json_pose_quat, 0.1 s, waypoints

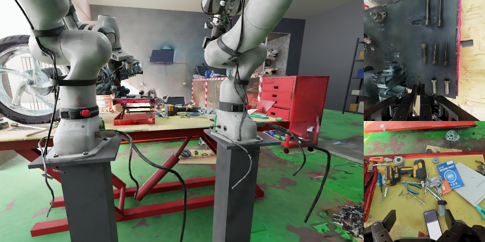R 349 -352 384, 46 1 -89, -1 -100 -2, 90. L 363 204 199, 39 -3 -92, -92 8 -39, 10. Camera -685 87 233, 95 -22 -22, -23 -97 0
{"right": {"position": [0.349, -0.352, 0.384], "rotation": [0.008, -0.972, 0.008, -0.236], "gripper": 0.090}, "left": {"position": [0.363, 0.204, 0.199], "rotation": [0.135, -0.661, 0.724, -0.147], "gripper": 0.010}}

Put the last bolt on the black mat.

{"left": {"position": [0.363, 0.215, 0.181], "rotation": [0.145, -0.665, 0.717, -0.149], "gripper": 0.000}}
